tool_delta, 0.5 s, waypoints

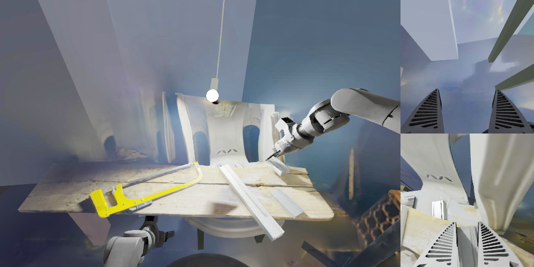R 335 523 584, -16 89 43, 94 1 33, 46. L -197 840 390, 2 86 51, 100 -2 -1, 119. Base. Camera 592, 0 55 83, 100 0 0

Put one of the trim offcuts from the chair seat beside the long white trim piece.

R449537514501500497497 L500500500500500500499 B500500499
